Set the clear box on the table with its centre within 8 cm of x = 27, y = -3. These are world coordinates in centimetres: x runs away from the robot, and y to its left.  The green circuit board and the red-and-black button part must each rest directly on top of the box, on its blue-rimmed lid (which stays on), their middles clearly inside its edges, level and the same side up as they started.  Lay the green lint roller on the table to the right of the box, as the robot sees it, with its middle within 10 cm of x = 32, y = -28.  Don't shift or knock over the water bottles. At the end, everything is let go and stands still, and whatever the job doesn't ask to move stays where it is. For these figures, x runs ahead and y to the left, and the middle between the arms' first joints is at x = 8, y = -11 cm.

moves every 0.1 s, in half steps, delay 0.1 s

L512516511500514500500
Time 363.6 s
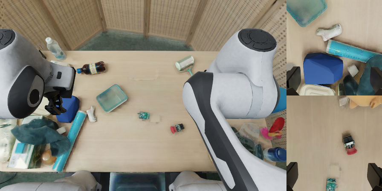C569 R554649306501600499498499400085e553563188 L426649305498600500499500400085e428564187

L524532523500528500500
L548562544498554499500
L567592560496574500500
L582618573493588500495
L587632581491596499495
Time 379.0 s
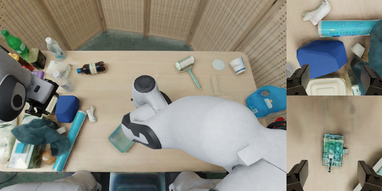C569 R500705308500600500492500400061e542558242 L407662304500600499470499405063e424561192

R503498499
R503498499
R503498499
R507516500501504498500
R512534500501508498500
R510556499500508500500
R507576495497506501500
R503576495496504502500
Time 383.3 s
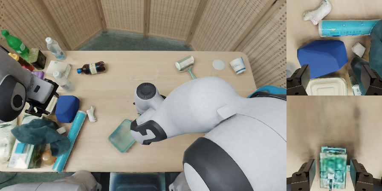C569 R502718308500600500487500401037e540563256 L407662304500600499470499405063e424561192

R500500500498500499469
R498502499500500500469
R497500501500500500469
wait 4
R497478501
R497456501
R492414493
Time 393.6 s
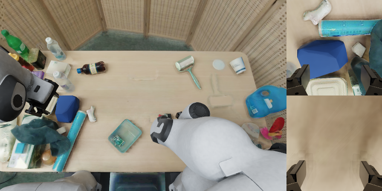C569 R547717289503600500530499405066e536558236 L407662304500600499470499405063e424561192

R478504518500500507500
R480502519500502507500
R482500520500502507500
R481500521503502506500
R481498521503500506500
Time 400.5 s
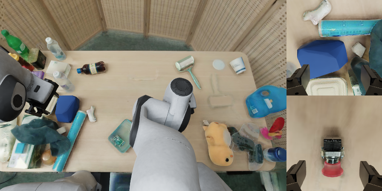C569 R529702305501600500513500401066e516564218 L407662304500600499470499405063e424561192

hold
R500520500499498502500
R501540503
R501562503
R495576504499498506500
R485568505497500512500
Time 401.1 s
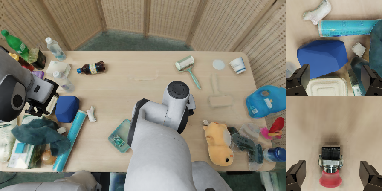C569 R532707305507600501514500401066e514565222 L407662304500600499470499405063e424561192

R476550509499500518500
R467526518500500521500
R465514524502498520500
R467502525504498516500
R470496524505498515500e522492517
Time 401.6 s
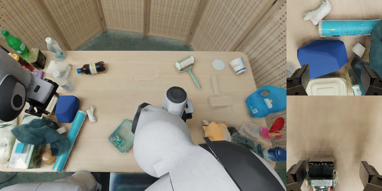C569 R533718303507600497514497401066e516565237 L407662304500600499470499405063e424561192

R471490522505498515500
R474490522505498515500
R474490522505498515500
R475490520505500515500
R477490519505500512500
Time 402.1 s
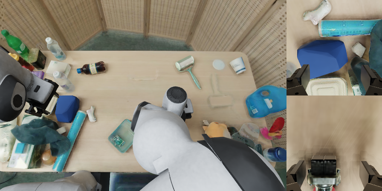C569 R532718304505600498514498401066e517565238 L407662304500600499470499405063e424561192

R483492513503500511500
R490494506500500507500
R496498500
hold
R502502497
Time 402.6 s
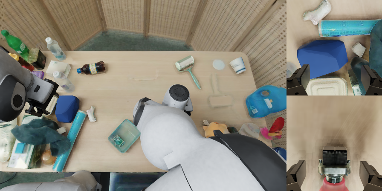C569 R529717306499600500514500401066e520564239 L407662304500600499470499405063e424561192

R505502496
R505502496
R505502496
R505502496
R505502496
R505502496
R505502496
R504502498
R504502500
R506500501
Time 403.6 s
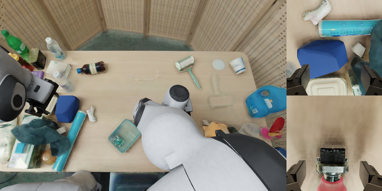C569 R529717305499600500514500401066e520563239 L407662304500600499470499405063e424561192

R507500504
R507500504
R505500503
R505500503501500498460
R503500502501500498460
R502500501501500498460
R500500500500500500460
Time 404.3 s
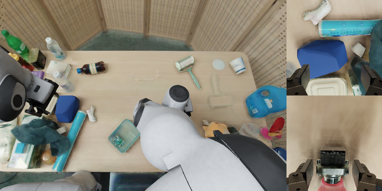C569 R530717306500600500515500401042e520564239 L407662304500600499470499405063e424561192

R500500500500500500465
R500500500500500500465
R498500499500500500465
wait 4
R498480499
R500460500
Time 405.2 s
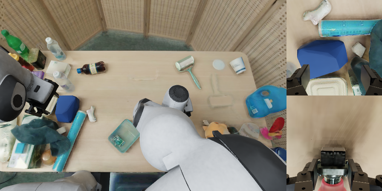C569 R530717306501600500515500401035e520564238 L407662304500600499470499405063e424561192

R491424495
R477400484497502505490
R431412463496526507490e458520325
R401422452496552502490e433546309
R366440444500572496490
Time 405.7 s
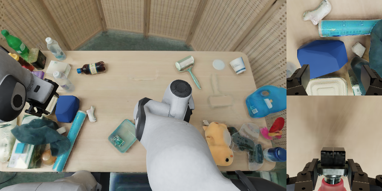C569 R526705304498600499507499400035e521562223 L407662304500600499470499405063e424561192

R350460439504582493490
R347474437503586495490
R347486437504586498490
R367496446502580501490
R380504456500572504490
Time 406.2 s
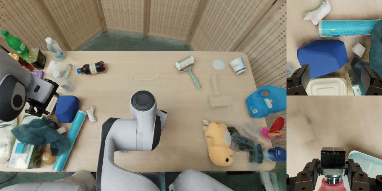C569 R495699291502600502452503412035e512573194 L407662304500600499470499405063e424561192

R415522472497550505490
R443540483494530506490
R467542493494516506490
R483540502493508508490
R488530509496506507490
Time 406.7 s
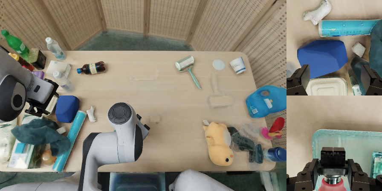C569 R485703286504600502435504424035e509579187 L407662304500600499470499405063e424561192

R485526510496504507490
R482522508497502510490
R481522505497500510490
R481518505497498510490
R481514505497498510490
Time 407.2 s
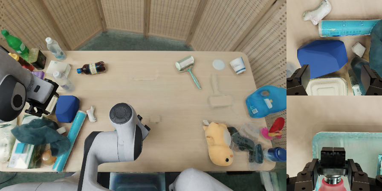C569 R486706286504600502433504426035e506580189 L407662304500600499470499405063e424561192

R481510505497498510490
R481508505497498510490
R481508505497498510490
R481508505497498510490
R484506504496496507490
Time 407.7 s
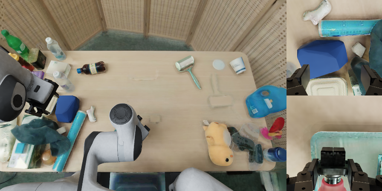C569 R486707286503600502433503426035e505580189 L407662304500600499470499405063e424561192

R489504503497498505490
R493502500
R496500495
R497500494
R498500492
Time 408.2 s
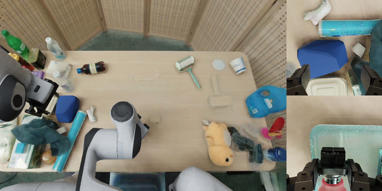C569 R484708288501600501433501426035e504580191 L407662304500600499470499405063e424561192

R498500492
R498500492
R498500492
R500500493
R500500496
hold
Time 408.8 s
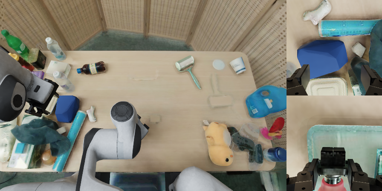C569 R483708287500600500433500425035e504580191 L407662304500600499470499405063e424561192

hold
hold
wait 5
R504498500500500500523
R504498500500500500523
R504498500500500500523
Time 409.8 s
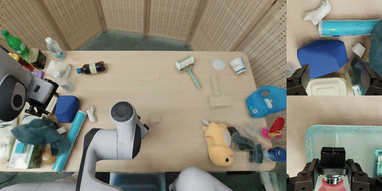C569 R483708287500600500433500425041e504579192 L407662304500600499470499405063e424561192

R503498499500500500517
hold
hold
hold
R502500501
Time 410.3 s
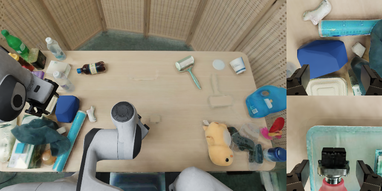C569 R484708287500600500433500426058e505579191 L407662304500600499470499405063e424561192

R502480501
R502460501
R503422502
R507394504
R543406537502506497500
R582428570504512493500
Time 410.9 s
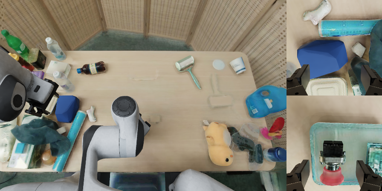C569 R483697287497600498434496425058e509577189 L407662304500600499470499405063e424561192

R619468601505518491500
R642494619503518490500
R647508629502518489500
R644514634501516491500
R632518636500514496500
